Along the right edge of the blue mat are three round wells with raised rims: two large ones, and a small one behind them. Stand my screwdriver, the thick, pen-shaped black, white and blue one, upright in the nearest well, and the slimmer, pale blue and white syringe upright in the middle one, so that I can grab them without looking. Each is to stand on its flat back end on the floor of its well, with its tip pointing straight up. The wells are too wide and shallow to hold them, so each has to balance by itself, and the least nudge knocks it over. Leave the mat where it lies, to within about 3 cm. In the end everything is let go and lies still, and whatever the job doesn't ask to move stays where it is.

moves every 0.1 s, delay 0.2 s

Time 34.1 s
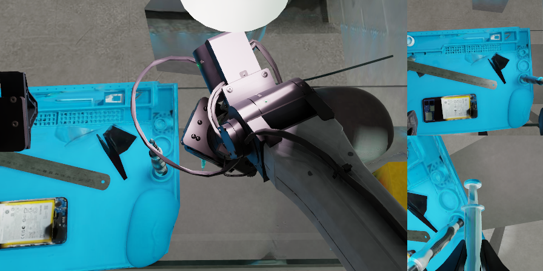C570 R500648302471594517587533465013 L442602294501589546600498500098

R486491497473516511490
R485492498472516511490
R484493498472516511490
R483495497472515510490
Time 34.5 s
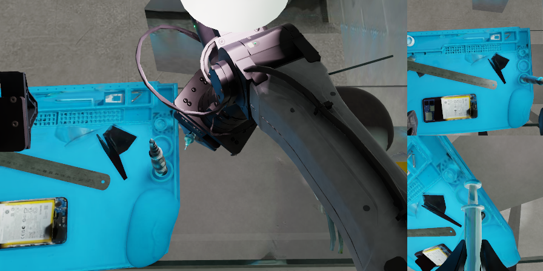C570 R495646306462593502577532445013 L442602294501589546600498500098

R482497496471515510490
R482499495471516511490
R482500496471516511490
R483502493472516510490
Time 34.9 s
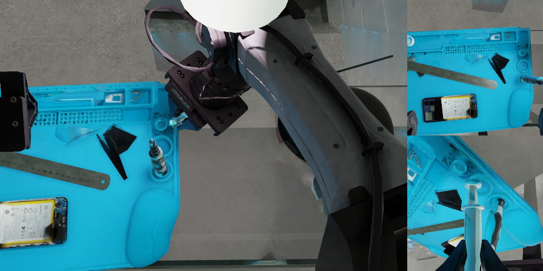C570 R490646310453587488565525428013 L442602294501589546600498500098

R484502493475514509490
R487502491478512508490
R491498491483508506490
R493498492486507505490
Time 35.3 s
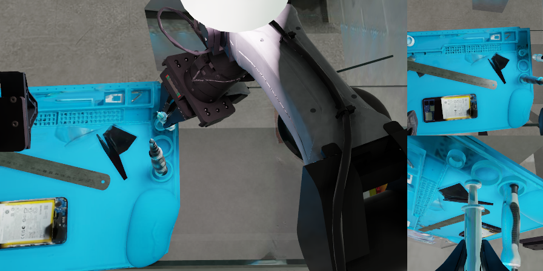C570 R485650310443579478552514416013 L442602294501589546600498500098

R493500493486507505490
R493503493485507505490
R494505493486506504490
R495506492488504503490
